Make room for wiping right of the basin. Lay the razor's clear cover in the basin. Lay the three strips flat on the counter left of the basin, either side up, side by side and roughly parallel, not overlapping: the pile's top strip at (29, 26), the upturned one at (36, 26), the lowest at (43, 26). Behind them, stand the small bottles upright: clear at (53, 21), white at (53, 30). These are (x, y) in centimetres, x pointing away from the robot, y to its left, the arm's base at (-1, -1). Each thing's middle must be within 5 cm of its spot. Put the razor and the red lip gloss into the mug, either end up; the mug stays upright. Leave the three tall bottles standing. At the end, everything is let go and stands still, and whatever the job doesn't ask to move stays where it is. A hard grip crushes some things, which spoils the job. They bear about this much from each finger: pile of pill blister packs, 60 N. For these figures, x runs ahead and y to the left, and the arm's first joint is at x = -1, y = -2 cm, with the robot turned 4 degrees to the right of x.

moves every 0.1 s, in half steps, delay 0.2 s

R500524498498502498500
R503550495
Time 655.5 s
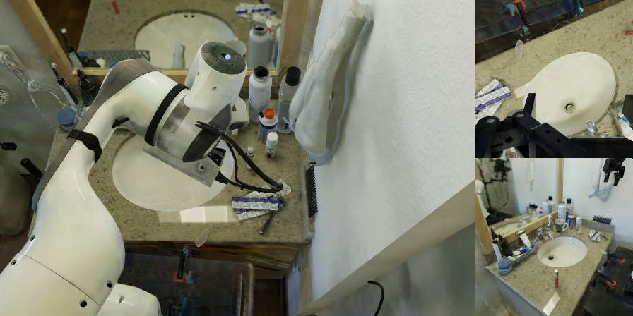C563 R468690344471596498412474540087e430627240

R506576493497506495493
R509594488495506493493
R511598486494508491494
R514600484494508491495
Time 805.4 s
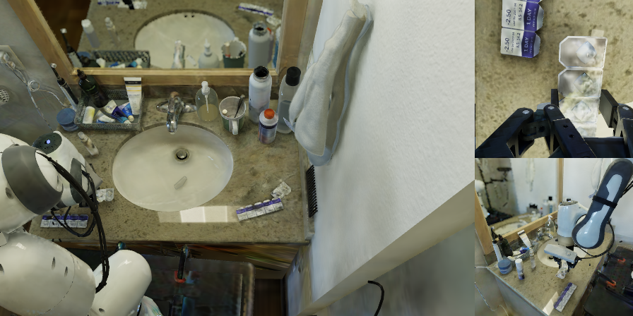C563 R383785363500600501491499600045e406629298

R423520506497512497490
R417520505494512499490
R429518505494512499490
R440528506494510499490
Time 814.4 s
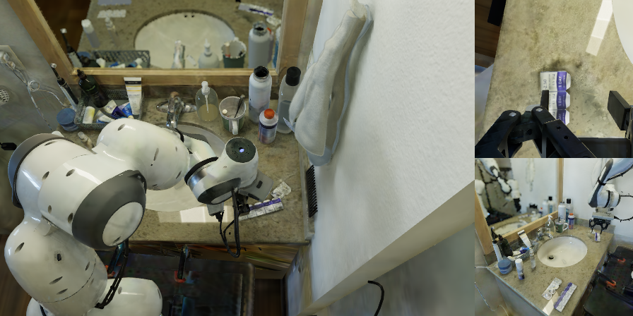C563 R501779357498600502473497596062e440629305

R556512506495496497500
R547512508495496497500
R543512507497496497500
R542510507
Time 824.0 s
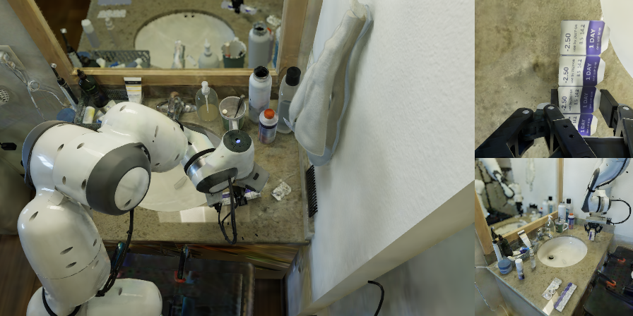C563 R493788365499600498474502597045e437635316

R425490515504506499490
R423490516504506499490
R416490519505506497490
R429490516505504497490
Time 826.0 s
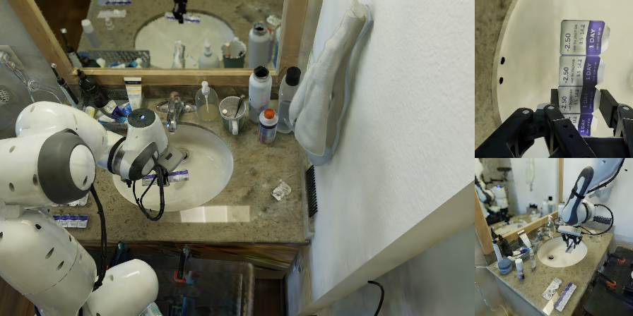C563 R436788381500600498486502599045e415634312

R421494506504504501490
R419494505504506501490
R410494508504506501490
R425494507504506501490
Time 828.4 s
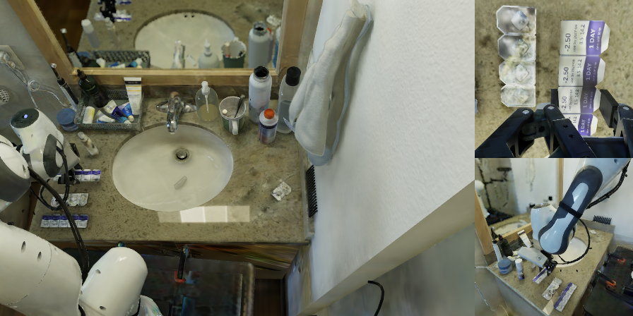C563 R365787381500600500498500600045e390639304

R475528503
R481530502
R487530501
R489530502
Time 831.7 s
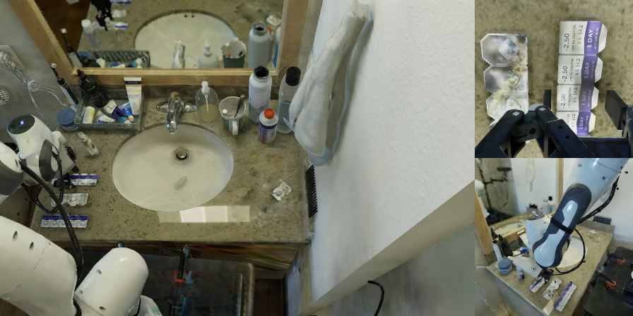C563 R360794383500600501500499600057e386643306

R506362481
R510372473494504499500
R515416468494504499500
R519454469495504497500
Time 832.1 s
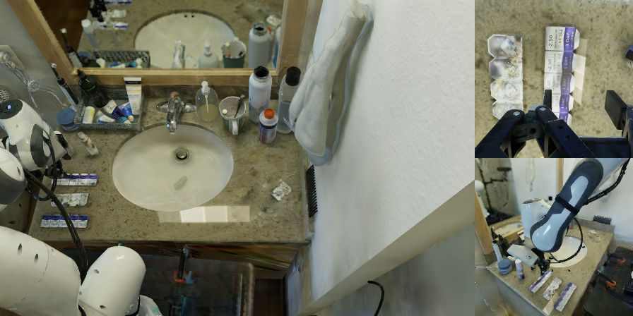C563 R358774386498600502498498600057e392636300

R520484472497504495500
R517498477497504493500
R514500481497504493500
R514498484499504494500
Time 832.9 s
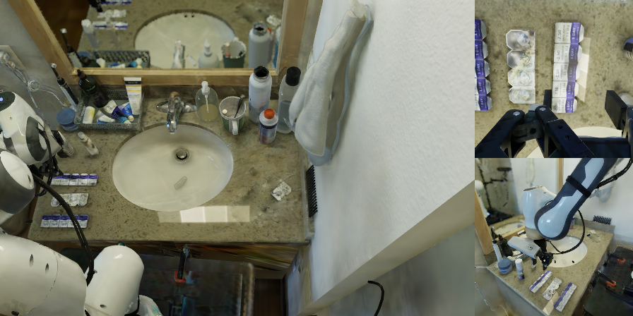C563 R360771382500600501499499600057e397632297

hold
hold
hold
hold
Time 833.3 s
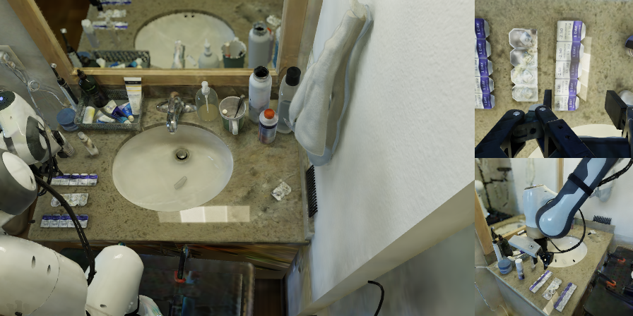C563 R361770382500600500500500600057e398632297

hold
hold
hold
hold
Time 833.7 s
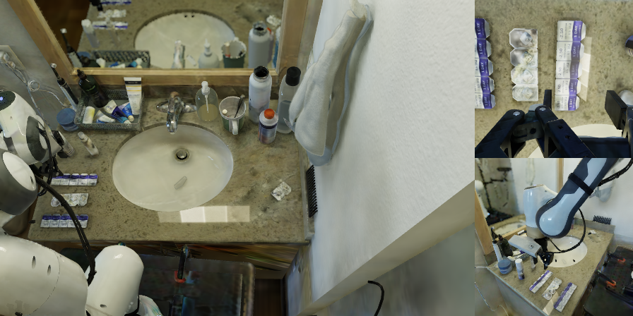C563 R361770382500600500500500600057e398632297

hold
hold
hold
hold
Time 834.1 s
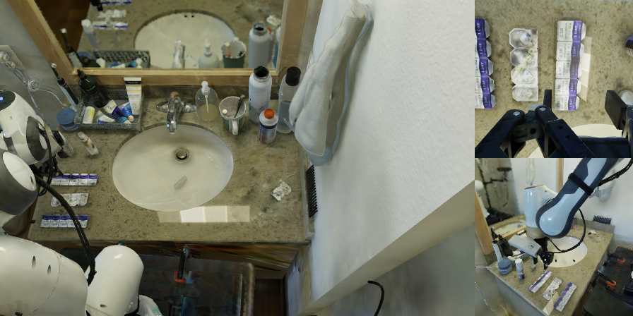C563 R361770382500600500500500600057e398632297

hold
hold
hold
hold
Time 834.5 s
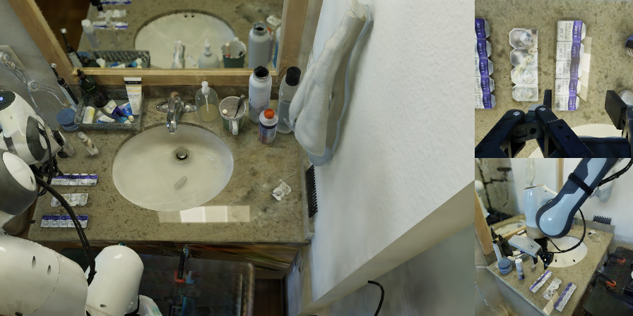C563 R361770382500600500500500600057e398632297

done
